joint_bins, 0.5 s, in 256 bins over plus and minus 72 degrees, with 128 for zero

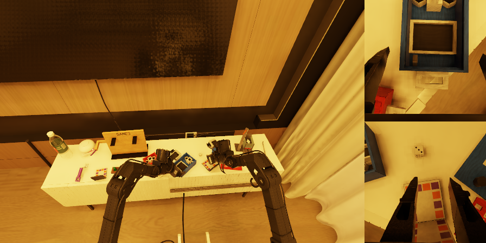R joints 18 115 -84 -13 -1 -11, 537 -153 78, 65 28 -70, 41 -91 1, 31. L joints -29 116 -82 -10 -5 25, 475 48 63, 47 -52 -71, -74 -67 1, 101. Camera -51 62 965, 70 -5 -71, -6 -100 1

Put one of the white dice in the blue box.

130 139 106 143 130 124 76 128 127 130 127 128 128 255
